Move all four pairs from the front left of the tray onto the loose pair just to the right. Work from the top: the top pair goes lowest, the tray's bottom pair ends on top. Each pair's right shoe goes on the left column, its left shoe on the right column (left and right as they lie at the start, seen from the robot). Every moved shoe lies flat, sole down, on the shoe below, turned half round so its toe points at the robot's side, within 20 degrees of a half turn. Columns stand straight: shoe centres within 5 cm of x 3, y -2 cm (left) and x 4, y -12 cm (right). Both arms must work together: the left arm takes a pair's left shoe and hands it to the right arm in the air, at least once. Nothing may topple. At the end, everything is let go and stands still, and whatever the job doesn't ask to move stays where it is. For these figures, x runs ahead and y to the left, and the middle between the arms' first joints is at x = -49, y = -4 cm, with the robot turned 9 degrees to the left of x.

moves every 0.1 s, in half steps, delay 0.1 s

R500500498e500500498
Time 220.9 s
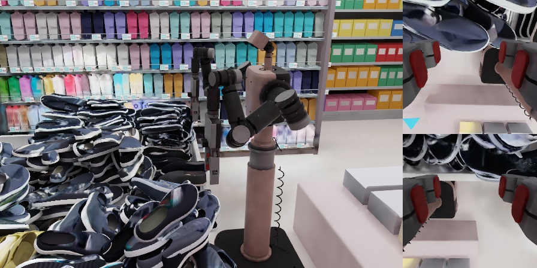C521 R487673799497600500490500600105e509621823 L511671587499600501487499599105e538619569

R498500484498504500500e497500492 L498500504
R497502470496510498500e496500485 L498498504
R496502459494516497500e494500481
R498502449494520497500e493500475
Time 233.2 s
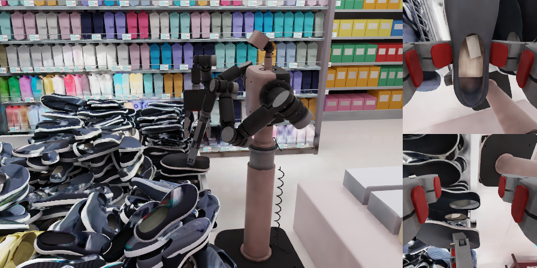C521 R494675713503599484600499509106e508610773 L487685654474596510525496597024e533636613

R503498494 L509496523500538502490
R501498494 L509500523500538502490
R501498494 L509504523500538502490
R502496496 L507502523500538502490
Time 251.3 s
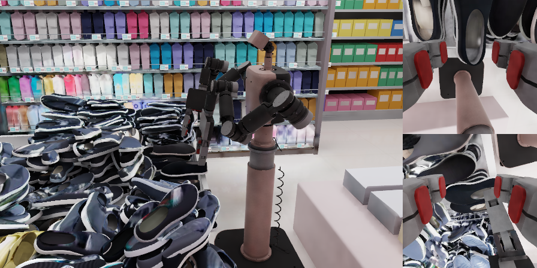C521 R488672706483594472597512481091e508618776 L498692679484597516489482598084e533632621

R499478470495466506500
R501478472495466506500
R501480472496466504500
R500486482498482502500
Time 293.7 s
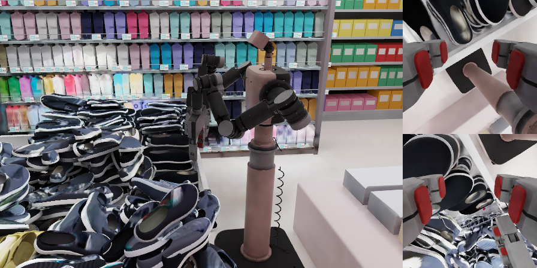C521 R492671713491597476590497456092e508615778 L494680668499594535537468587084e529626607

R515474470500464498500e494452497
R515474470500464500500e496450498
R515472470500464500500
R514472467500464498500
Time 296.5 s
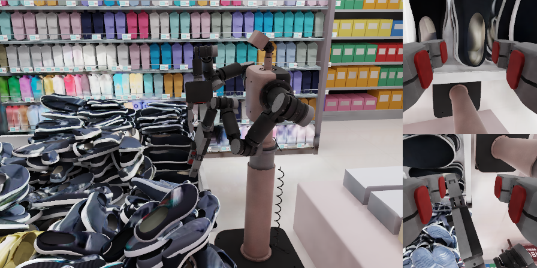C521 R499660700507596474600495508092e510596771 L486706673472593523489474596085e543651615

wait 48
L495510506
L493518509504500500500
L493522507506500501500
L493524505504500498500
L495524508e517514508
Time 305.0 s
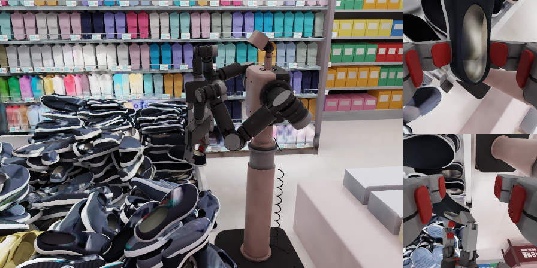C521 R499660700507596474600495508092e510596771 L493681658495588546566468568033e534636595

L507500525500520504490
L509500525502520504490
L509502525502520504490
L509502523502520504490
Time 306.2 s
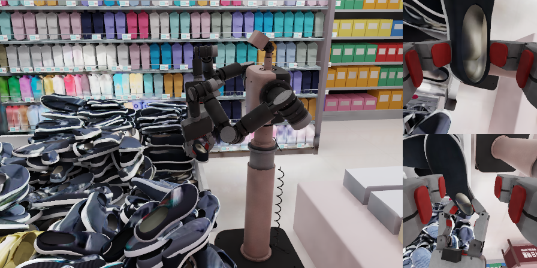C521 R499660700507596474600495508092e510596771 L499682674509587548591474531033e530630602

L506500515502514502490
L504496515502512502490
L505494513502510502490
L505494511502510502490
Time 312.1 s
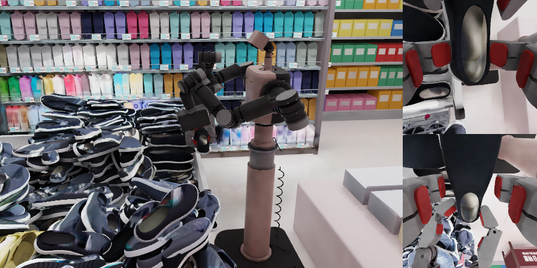C521 R500669698503596474600499509092e508602774 L501673683521585548597475502033e526614609

R500506500500500500460
R500502500500500500460
R500502500500500500460
R500502500500500500466
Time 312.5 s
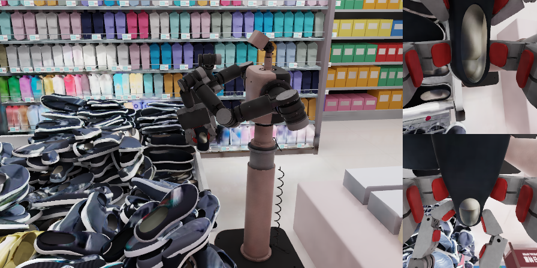C521 R500670698503596474600499509041e508603774 L501672685521584550597475501032e526614610

R500502498498500500467
R500502498498500500467
R500502500500500500467
L500496498500500500540
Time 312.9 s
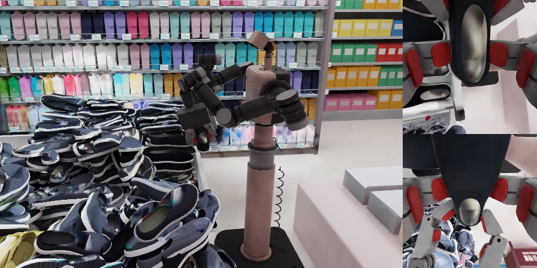C521 R500670698503596473600499509041e507604775 L502672684521584549597475501032e526613610

L498494496500500500540
L496492496500500500540
L498492496500500500531
L498492496500500500524
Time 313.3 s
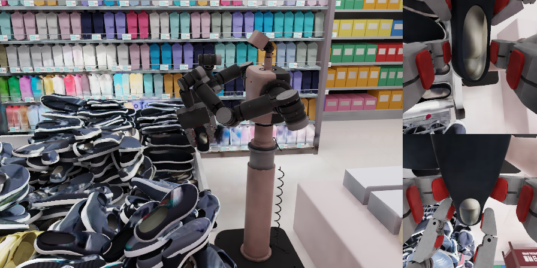C521 R500670698503596473600499509041e507604775 L501671683521585549597475502079e526612609

L498494498500500500507
R500508504 L499486494
R497516506 L501478490
R497518508 L501474490
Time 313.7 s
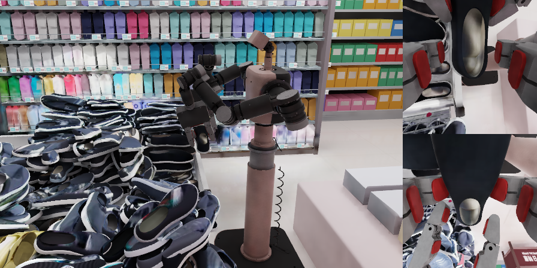C521 R500671699503596473600499509041e507605775 L501668682521585549597475502094e526611609

R499518508e502526500 L501474490
R487512505500508500490e502522498 L500488482498496498500
R478504500498516500490 L501500476496492498500
R474500499498522500490 L503504474494488497500
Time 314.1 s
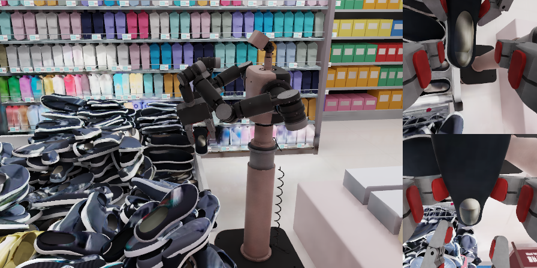C521 R497675700502596473600499503041e507609776 L501664678520585548596474505094e525609607

R474500499496526498490 L503504474494486495500
R474500501496528498490 L498510478494486495489
R474500501498530500490 L496514479492486495489
R474500499496528500490 L494520485493486493506
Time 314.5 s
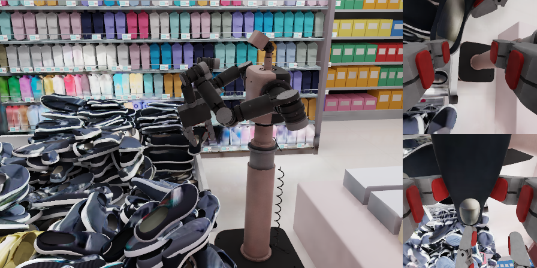C521 R491674700496596471598498480041e507611777 L501666673519587546594471517083e526612605

R474500499496528500490 L489522491494486495500
R474500501496530500490e505518492 L491524491494484495500
R474500499496528502490e507520491 L491524491495486493500
R476502497498528500490 L491524493495486493500e501508510
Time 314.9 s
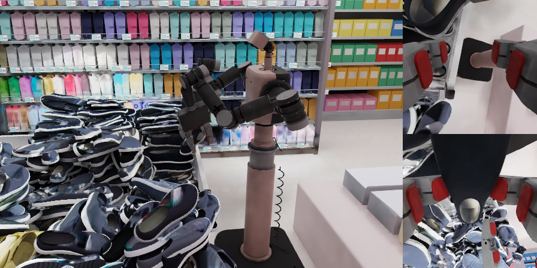C521 R486674700490595469592497461041e507613778 L500671671518588544591468527084e526614604

R476502499498528500490 L491522493495486493500e503510510
R474500499496528502490 L491522493495486493500
R476500499496528502490 L489524491495486493500
R476500499496528502490 L491524493497486494500
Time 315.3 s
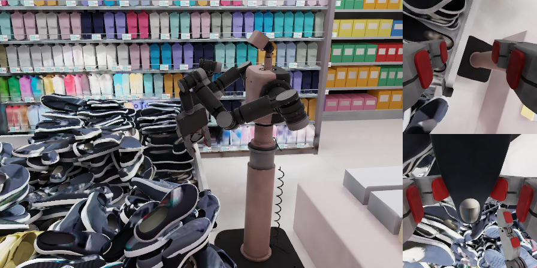C521 R479674699482594470580496440041e508615776 L497676669517589542585465539084e526616605

R474500499496528502490 L491522493497486492500
R474500499498530500490 L491522493495486491500
R476500499498528500490e510506479 L491524491495486493500
R476502499498528502490e510510481 L491524491497488494500
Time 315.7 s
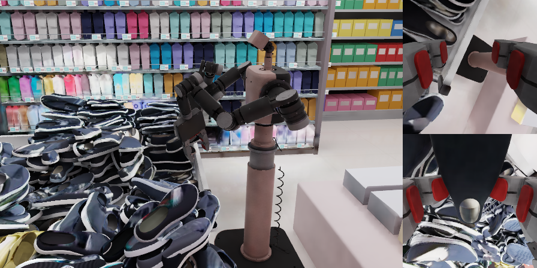C521 R473674699474593473564495424041e509616774 L495681667518589541578462549085e526616605

R478502498496526502490 L491522493497488492500
R486500500498514502490 L494512495498492496500
R488502501500516502490 L496510496498492496500
R484502500498522502490 L492512495498490496500
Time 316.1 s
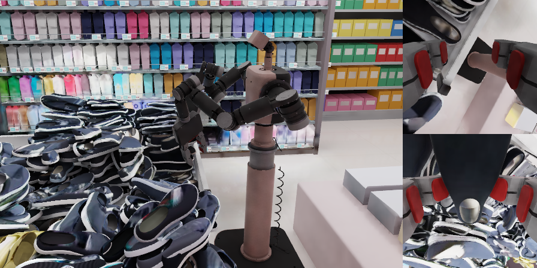C521 R469675699469592476551495414041e510617771 L493685666519589541572459556085e526616605

R486502500498516502490 L494512495498492496500
R486502500498520502490 L494510497499490494500
R486502500498524502490 L494510495499488494500
R492502501500516502490 L496506498498492496500
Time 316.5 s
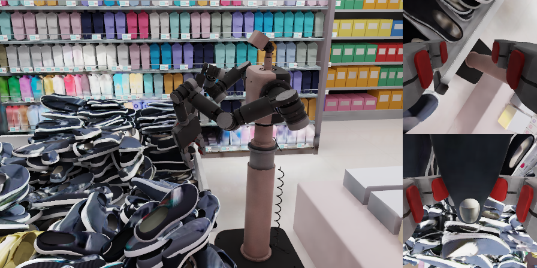C521 R466675700464591480536493407041e512617768 L492688665519589542566457562085e526616605

R494500499500518502490 L498504498499492494500
R492500501498526502490 L498504498499488492500
R494502499498528502490 L498504500499486494500
R494502499498528504490 L498504498499486494500
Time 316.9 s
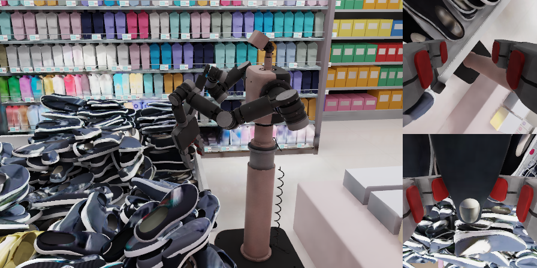C521 R464675700459590486519493402041e514616764 L491689665519588542558455568085e526615605

R496500500500516502490 L500506500499488492500
R496500500 L498506498499488492500
R494500499 L496504498499488492500
R494500499 L498504498501486492500
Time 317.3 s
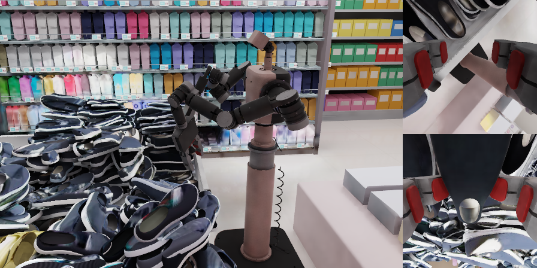C521 R463676701458590490511494401041e515615761 L491690664521588543548452573085e526615605

R494500501 L498502500501486492500
R496500502 L498506500501488492500
R496500500 L500506498501488492500
R494500499 L498504498501488492500
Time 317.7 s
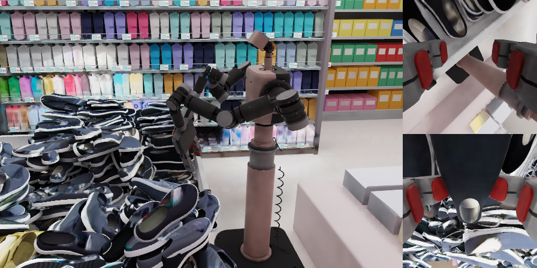C521 R462676700458590489511494401041e515614761 L491691664522586546538449577085e526614605

R496500502 L498502498500492496500
R498500502 L498502498500492496500
R496500500 L498504500501490494500
L498502500500492496500
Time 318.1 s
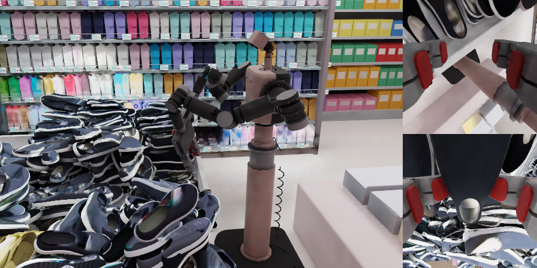C521 R461676700458590489511493401041e515614761 L490692663522585548530447580085e526615604

R496500502 L500502500
R496502502 L498504498
R496502500
R496500500 L498502500
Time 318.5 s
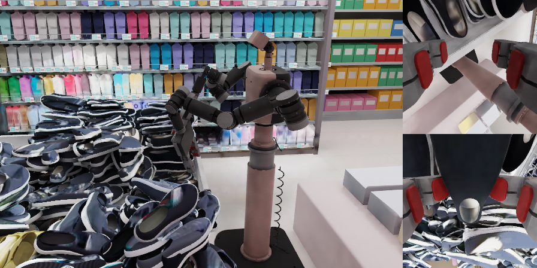C521 R460676700458590489511493401041e515614762 L490692663522585549528447580085e526615604

R496500502 L498504500
hold
R498500500 L500502498
R496500500 L498504498
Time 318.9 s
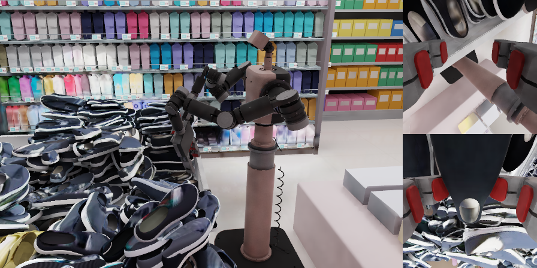C521 R460676700458590489511493401041e515614762 L490693663522585549528447580085e526615604

R496500500
hold
hold
hold
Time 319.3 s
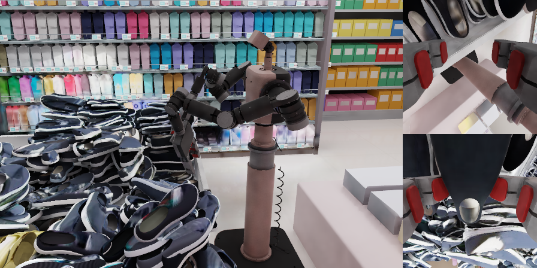C521 R459676700457590489511494401041e515614762 L490694663522584549528447580085e526615604

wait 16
R496508502500500504490
R490518503501500506490
R489522505501502506490
R489520505501502506490
R492522503502502504490
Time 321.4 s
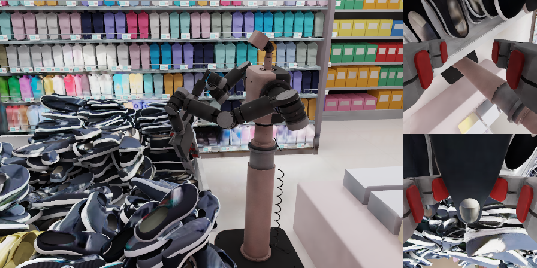C521 R457680701453588490511495401041e515618763 L490694663522585549528447580085e526615604

R492522503502502504490e511526493
R492520503e513528493
R498524502
R500512502500500500540
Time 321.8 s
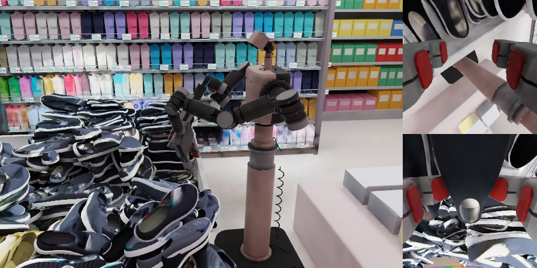C521 R455684702452587491510496401041e516622763 L490694663522585549528447580085e526615604

R502500502500500500540
R502496500500500500540
R502496500500500500514
R502496500500500500512e509508491
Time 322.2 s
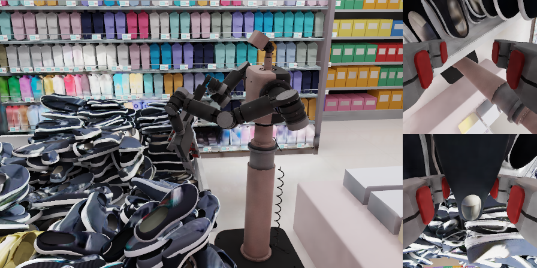C521 R455684701451587491511495401078e517623763 L490694663522585549528447580085e526615604

Re511510489
R508476497496492500500
R514454500494484499500
R516448498494476497500
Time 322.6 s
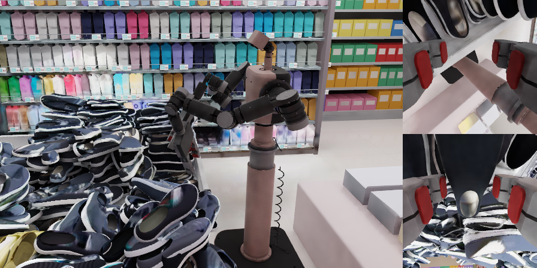C521 R457680701452587487515494401086e517624763 L490694663522585549528447580085e526615604

R518454500496472496500
R522472502498470496500
R521488508505468494500
R521488508507468495520
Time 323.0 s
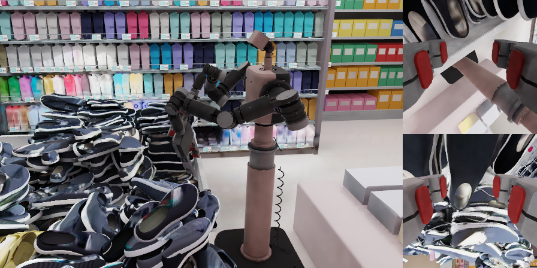C521 R461672702459588476537492407086e513622768 L490694663522585549528447580085e526615604

R521482508507468495520
R523480509507466495506e479466528
R525478507506464497500e479462528
R523478511508466499500
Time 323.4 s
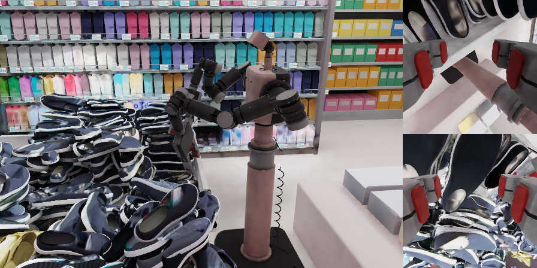C521 R467669704470591472560495420105e510617773 L490694663522585549528447580085e526615604

R525478509508466497500
R523478509510464497500
R523478509510466499500
R525478507508466499500e492456513
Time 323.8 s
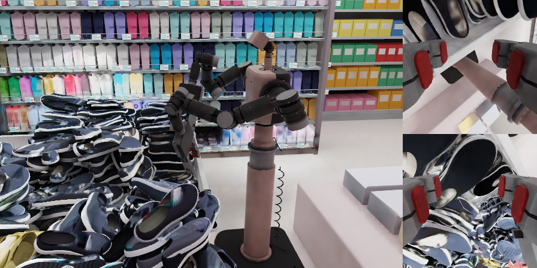C521 R472664705479593471579499439105e508610776 L490694663522585549528447580085e526615604

R525480507508464499500e492452515
R521478510510466501500
R525478509510466501500
R525478509510466503500
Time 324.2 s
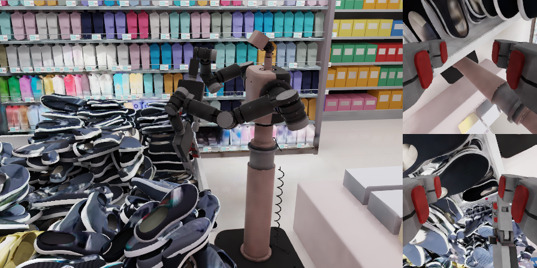C521 R479659707488596474594503467105e507600777 L490694663522585549528447580085e526615604

R525478507508466503500
R525480507508466503500e504458502
R525478507510466503500e506454503
R523478509509466505500
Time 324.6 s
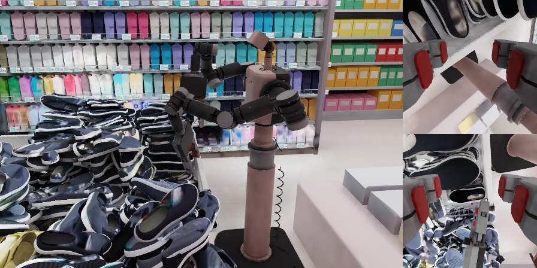C521 R484655710493597478600506493105e508592776 L490694663522585549528447580085e526615604

R525478509508466505500
R527480507508464505500
R527480507507464507500
R516488504504480504500e506476503
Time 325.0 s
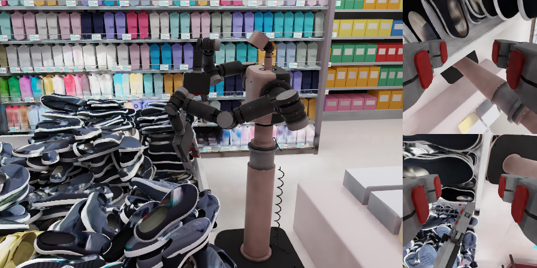C521 R490651711494598481598510518105e510587775 L490694663522585549528447580085e526615604

R502496500e501484506
R498500504
hold
hold
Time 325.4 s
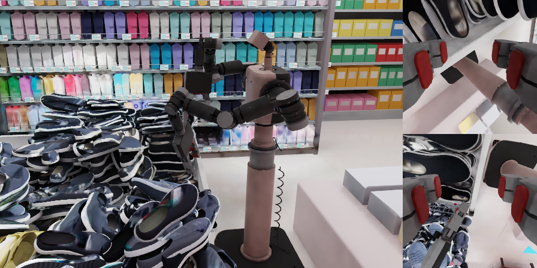C521 R491650711494598482597510524105e510585775 L490694663522585549528447580085e526615604

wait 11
L499508494496500500500e500498502
L495532473486496500500e502510504
L494560449474492501500e506536503
L489582434465490504500e509550505
L484590424459486509500e515564508
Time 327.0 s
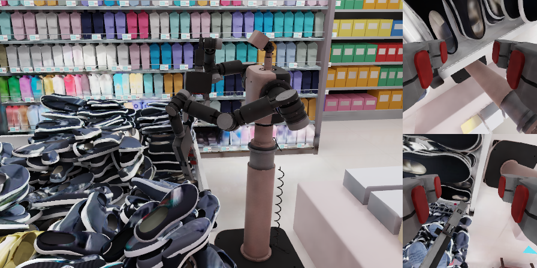C521 R491650711494598482597510524105e510585775 L487703655518591537525459588085e527618604

L480588423458484513500e521574508
L475580435460484520500e527574513
L474562459465482524500e532576516
L500500500500500500500
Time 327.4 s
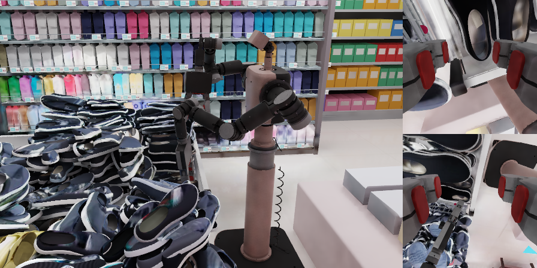C521 R491650711494598482597510524105e510585775 L484716644509598517518482597084e530629606

L500500500500500500500
L498504496
L502502500
hold
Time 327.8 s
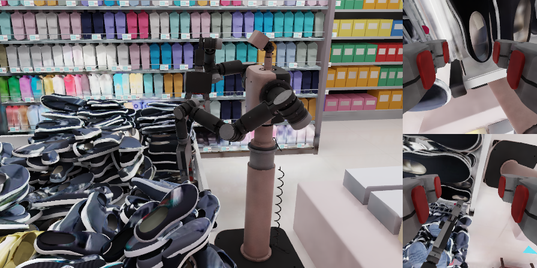C521 R491650711494598482597510524105e510585775 L484716644509598517517482597085e530630606

hold
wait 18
L497498510500496504500
L494496519499494508500
L496498516499496506500
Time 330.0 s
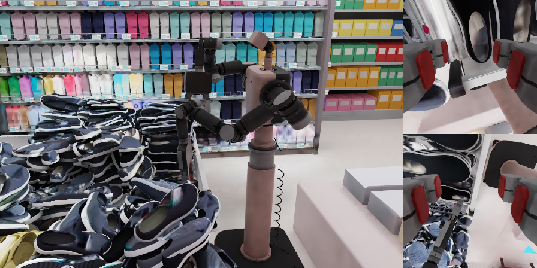C521 R491650711494598482597510524105e510585775 L484716645506598516515483597086e531633607

L497502512499492508500
L492504515498490514500
L494504513499492512500
L495506511499490512500
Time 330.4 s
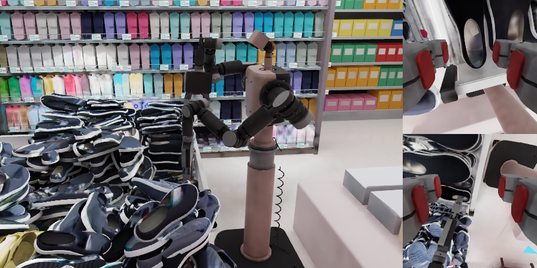C521 R491650711494598482597510524105e510585775 L482716648497599515510485598086e535640607

L495510508496488514500
L497512508496490514500
L497510506497492510500
L498508504497492510500
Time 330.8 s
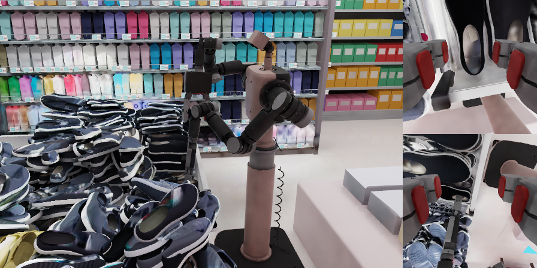C521 R491650711494598482597510524105e510585775 L481718649486598512503488599086e539646608

L495506506497492510500
L499508506497494508500
L498508504497494508500
L498506504499494508500
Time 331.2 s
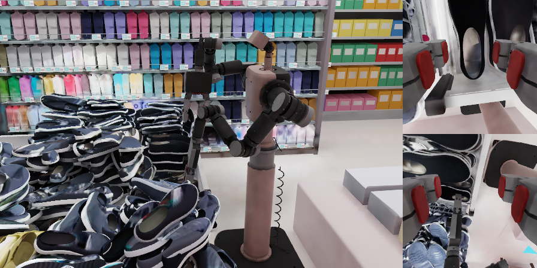C521 R491650711494598482597510524105e510585775 L480719650480598509499491600086e542650609

L498504504499494506500
L500504502498496504500
L498504502498498504500
L498504504497496506500
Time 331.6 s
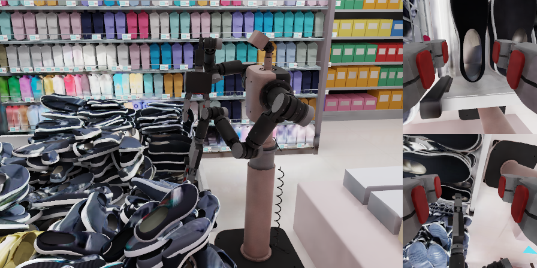C521 R491650711494598482597510524105e510585775 L480721650475597506495493600086e545653610

L500504502497496506500
L500504502500498504500
L498504502500496504500e516514518
L498504502498496504500e519514524
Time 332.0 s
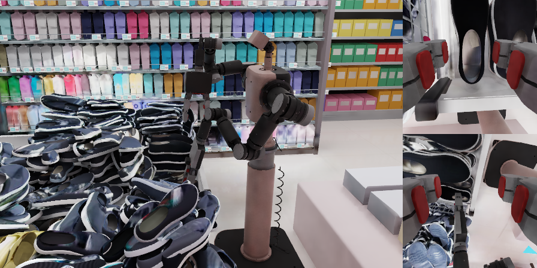C521 R491650711494598482597510524105e510585775 L479721650470595504492493599086e547655612

L501506506498496504500
L500504504497496506500
L498504504
L498504504500498504500
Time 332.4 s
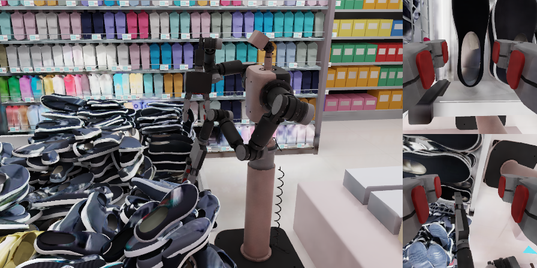C521 R491650711494598482597510524105e510585775 L479722651468595502490495599086e549657614

L498502502499496506500e517512514
Le513508513
L502502502
hold
